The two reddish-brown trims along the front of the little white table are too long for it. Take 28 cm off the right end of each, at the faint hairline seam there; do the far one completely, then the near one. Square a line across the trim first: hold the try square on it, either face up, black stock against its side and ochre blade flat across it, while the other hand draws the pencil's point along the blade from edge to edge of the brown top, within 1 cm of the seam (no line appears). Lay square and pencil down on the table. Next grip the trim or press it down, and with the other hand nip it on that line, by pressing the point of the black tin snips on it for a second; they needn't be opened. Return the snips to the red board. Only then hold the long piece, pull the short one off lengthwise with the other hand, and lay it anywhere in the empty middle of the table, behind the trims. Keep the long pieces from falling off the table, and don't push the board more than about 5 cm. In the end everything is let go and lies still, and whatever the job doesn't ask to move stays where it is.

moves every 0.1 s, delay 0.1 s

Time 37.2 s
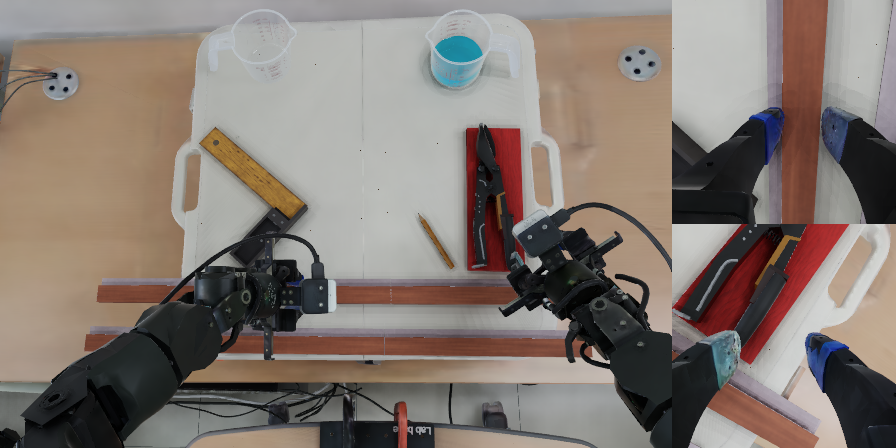C573 R550709301480577560581478554041e574635229 L471721287535592516499517402025e432639243

R510497490496482492500
R511497490496483492500
R510497490496483492500
R510497491496482492500
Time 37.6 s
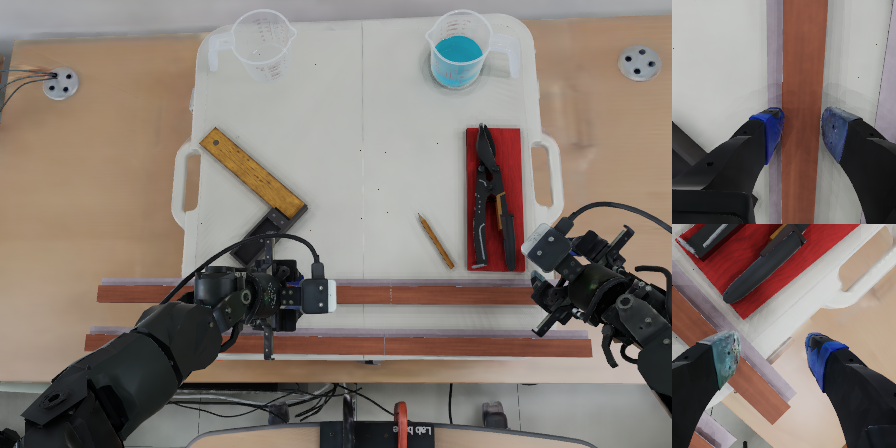C573 R555709296477585548563475574041e578631230 L471721287535592516499517402025e432639243

R509497491496482492500
R509497491496482493500
R511498490495482493500
R512498490495483492500
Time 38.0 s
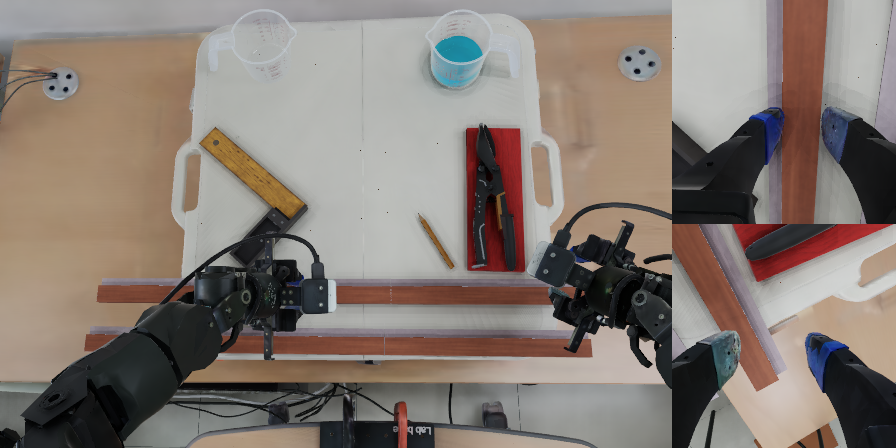C573 R559709291476590535539476589041e580627231 L471721287535592516499517402025e432639243

R512498490496483492500
R510498490495483493500
R506498494497490496500
R505497496498492497500
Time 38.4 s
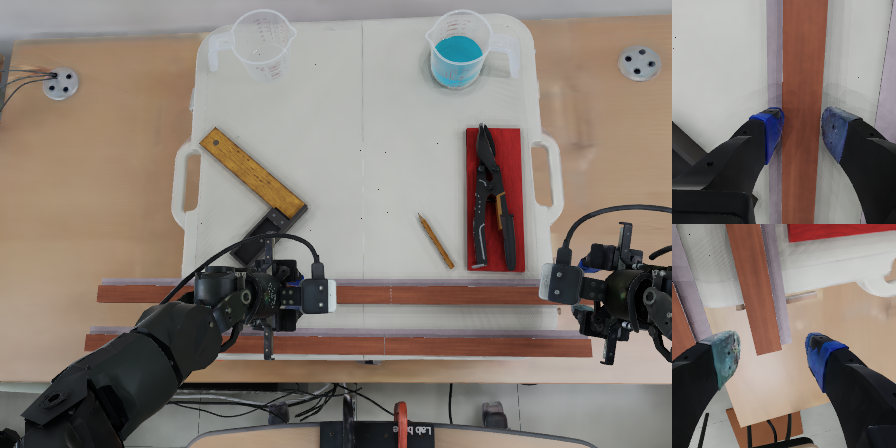C573 R564709286480595523515480597041e581624233 L471721287535592516499517402025e432639243

R505499493497490496500
R505499493497490496500
R502498496498492498500
R501501499499496499500
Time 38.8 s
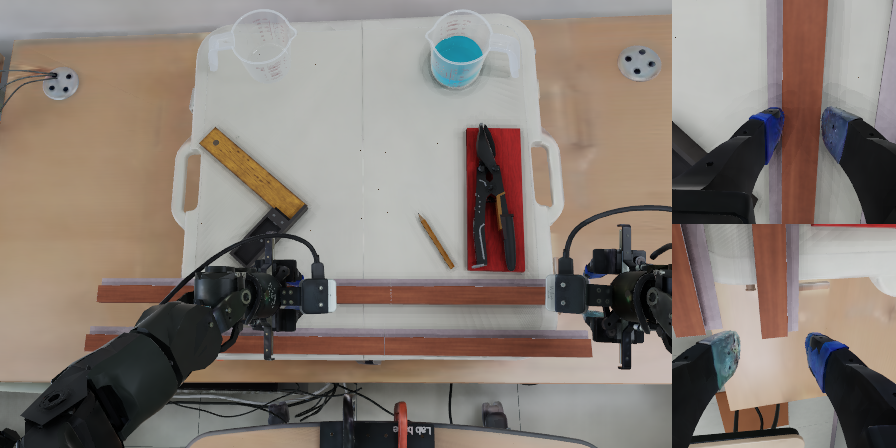C573 R566709284483597518504483598041e581623233 L471721287535592516499517402025e432639243

R499505501
R498507502
R493507502
R494504502
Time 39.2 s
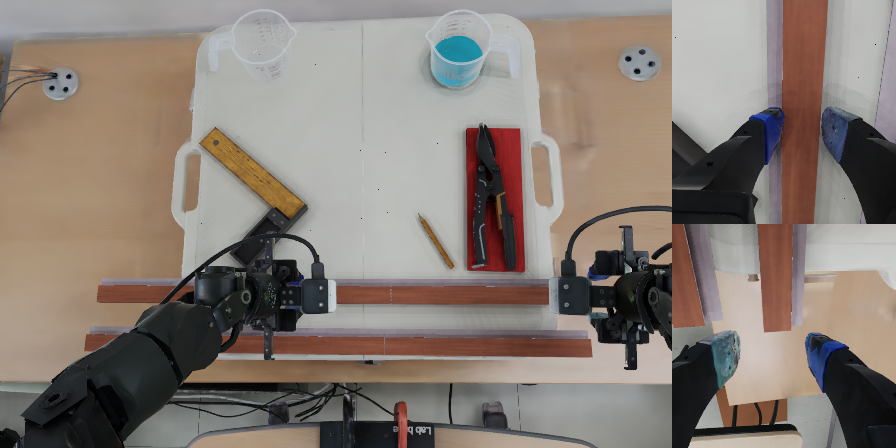C573 R568710284485597516503484599041e581624234 L471721287535592516499517402025e432639243

R495501501
R495500501
R495500501
R495500501
R495500501
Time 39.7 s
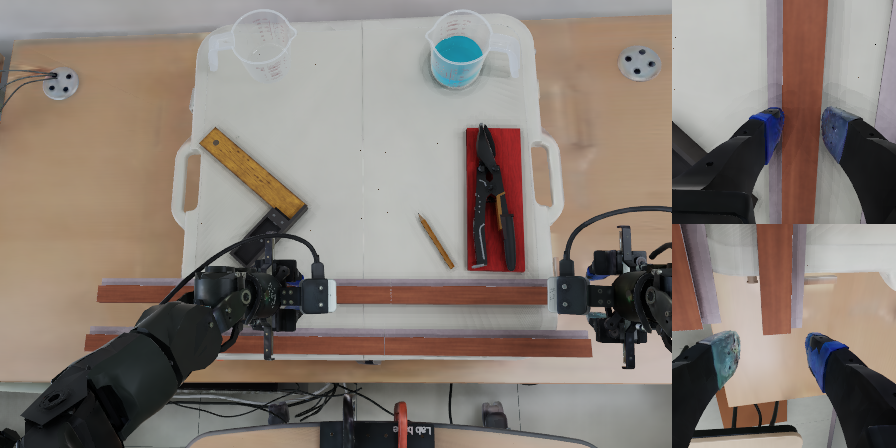C573 R567711284485597516503484599041e580624235 L471721287535592516499517402025e432639243

R496499501
R498499501
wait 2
R498509501
R497519503
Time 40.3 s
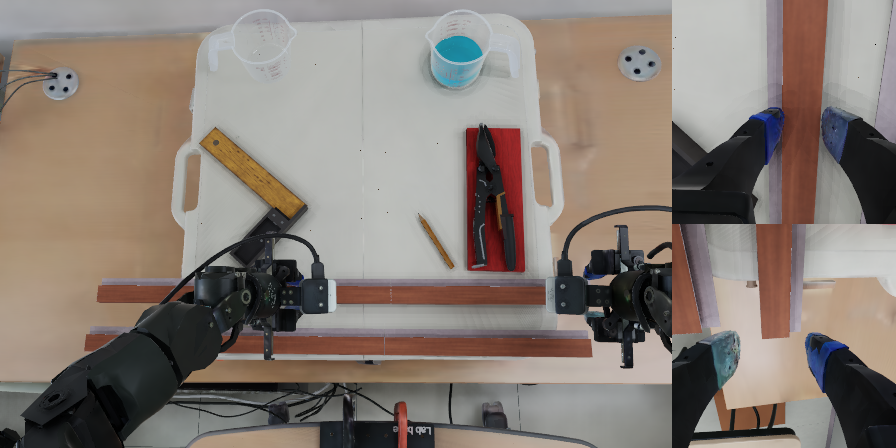C573 R567711284484597517502483599041e580625235 L471721287535592516499517402025e432639243

R497521503
R498519502499499500500
R500515501
R500512500e490512500
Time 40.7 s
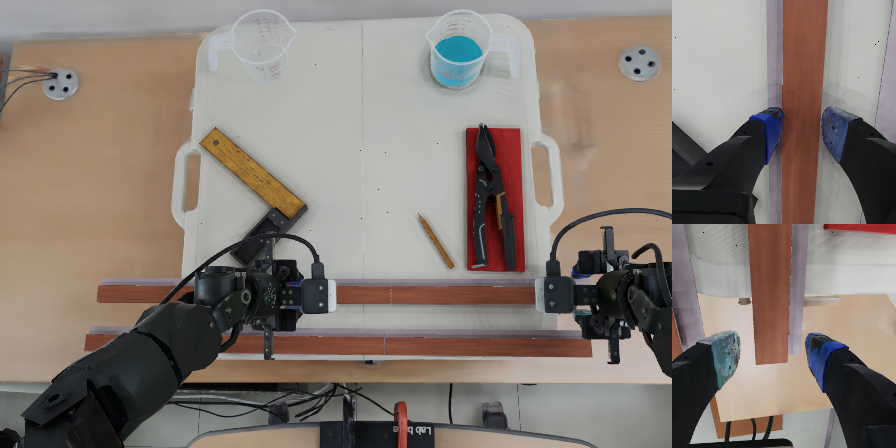C573 R565719286483597516500484599041e575630238 L471721287535592516499517402025e432639243

R501508500e493510497
R499506497
R500505495499501501460
R500503497499501500460
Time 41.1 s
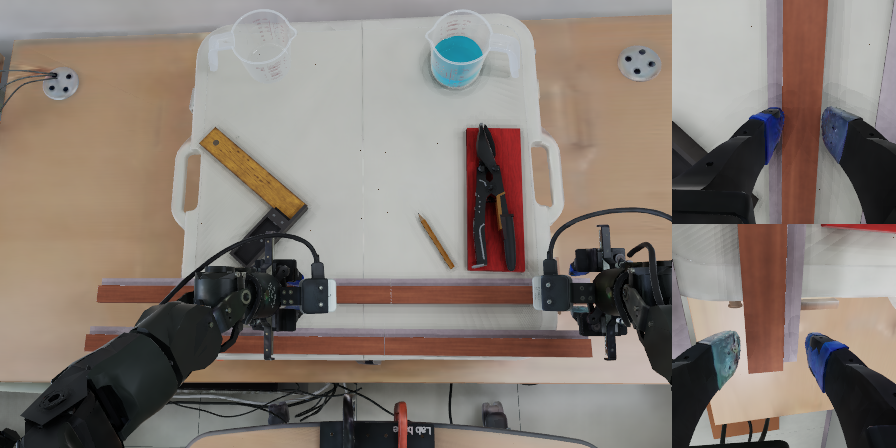C573 R565721287483597517500482598033e573632239 L471721287535592516499518402025e432639243

R500502498499501500474
R500501498500501500476
R500501498500501500476
R501501498499501500476
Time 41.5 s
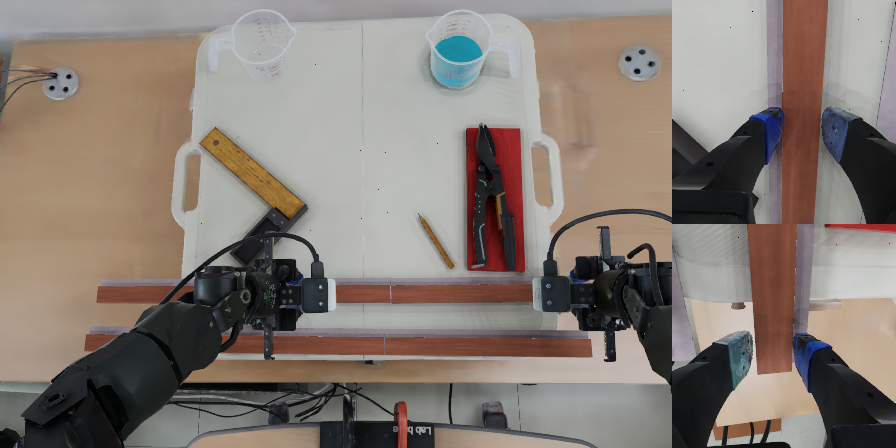C573 R565721287483597517500482598025e572632239 L471721287535592516499518402025e432639243

R505501498
R506501499
R511500499
R515500499
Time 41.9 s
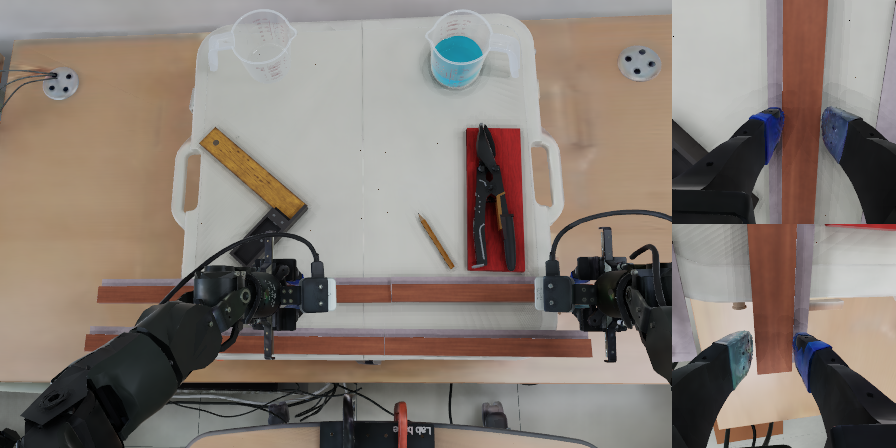C573 R565721286481597517501483598025e572633239 L471721287535592516499517402025e432639243

R519501499
R522501499500500497490
R521496498500500497490 L498501500
R519492498500500497490 L496501500
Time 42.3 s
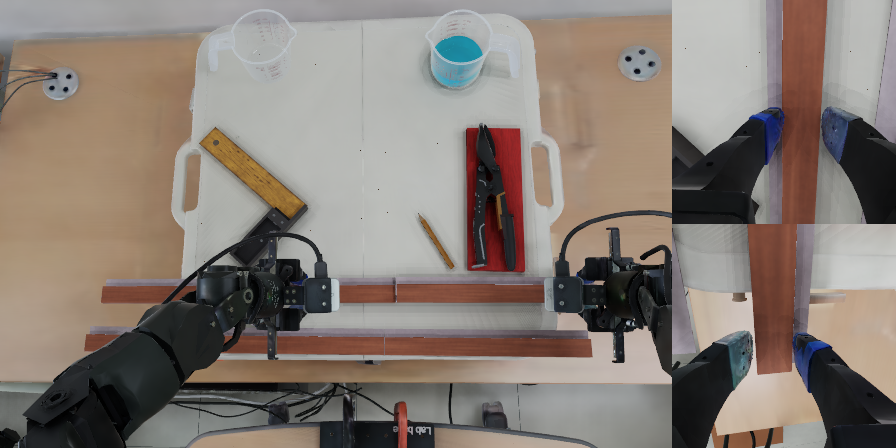C573 R567721286477596517501483598025e572632240 L473720287537592516499517402025e432639243

R517489499 L495501501
R516489500500501498490 L494501502
R515489501 L493502502
R516489501500502499490 L493502502
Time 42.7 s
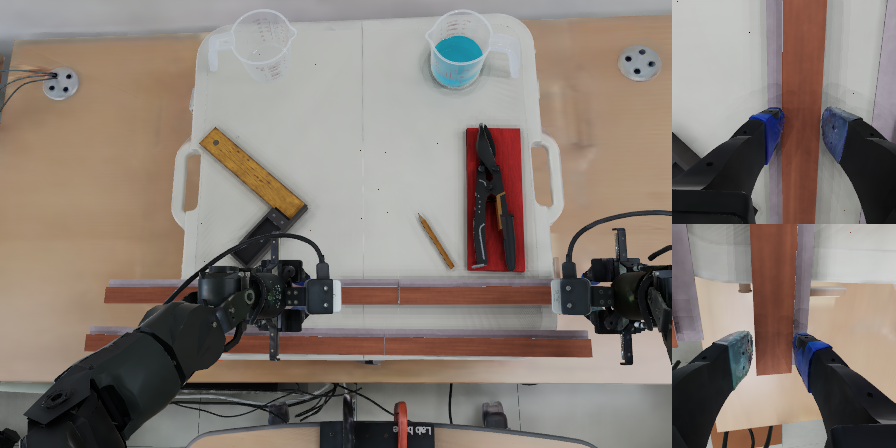C573 R568719285476596516500483599025e574631239 L473720287538591515498517401025e432639243

R516488502 L494502501
R516490503 L494502500
R516493503501502497490 L494502500
R516495503501501497490 L494502500
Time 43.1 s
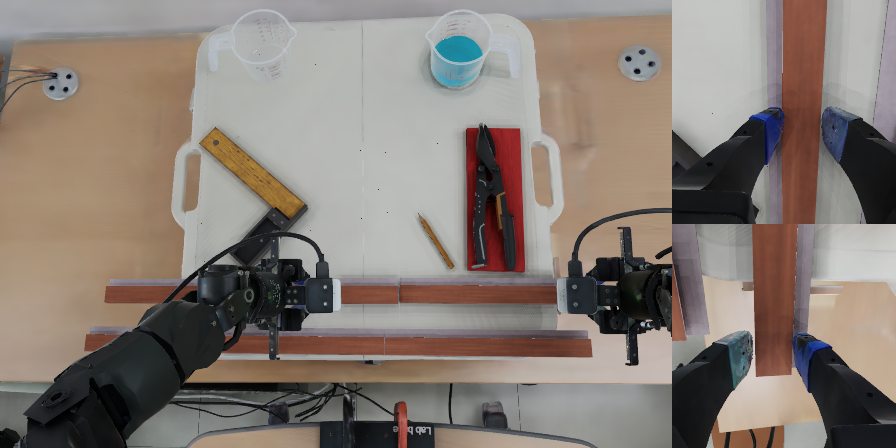C573 R568717285474595515500484599025e575630238 L473720287538591515498517401025e432639243

R515495503501501497490 L494502500
R515496502501502496490 L494502500
R516496502501502496490 L494502499
R512497502 L496502499
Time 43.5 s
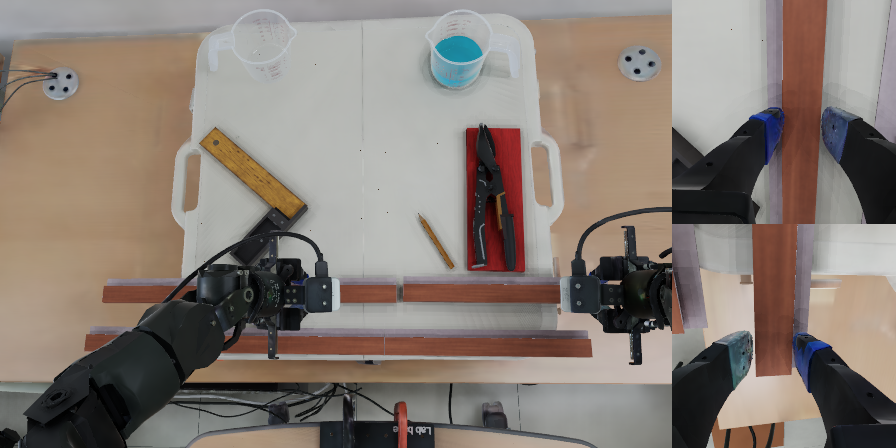C573 R571716285477596516501484599025e576629238 L471721287535592516499517401025e432639243

R496500501 L508499498
R492501500 L508499498
R493501500 L508499498
R495501500 L507499498
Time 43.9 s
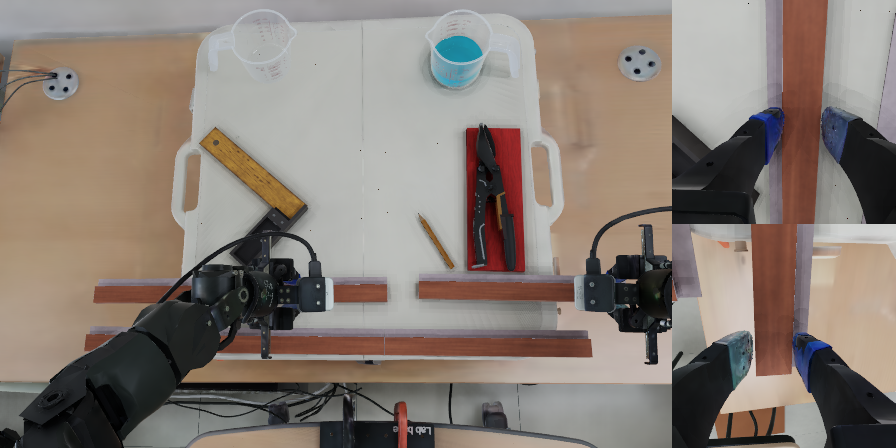C573 R575715285480596517502483599025e576628238 L469721288534593516499517402025e431639243

R495501500 L506499498
R497500500 L506499499
L505500499
L504500499
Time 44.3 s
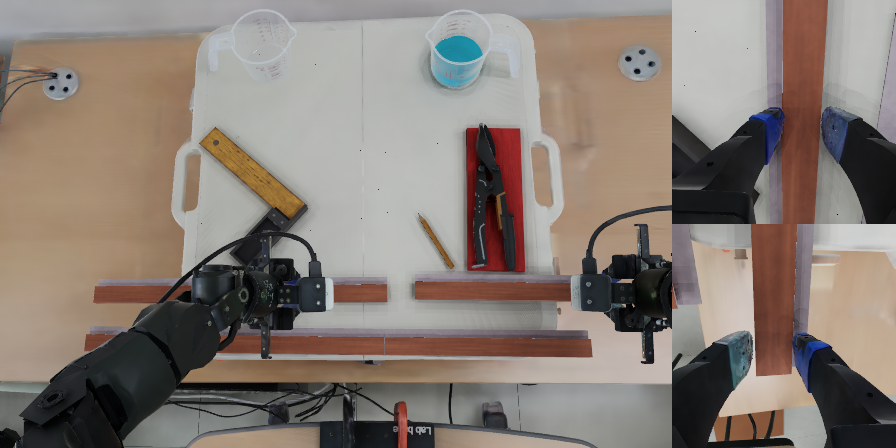C573 R573716286479596517501483599025e576628237 L469721288534593516499517402025e431639243

L504500499
L504500499
R490490503500505500490 L504500499500500499520
R479480505500510500490 L504500499500501499520
R479481505501507502490 L503500498500501500515
R475488508502508503490 L502501496
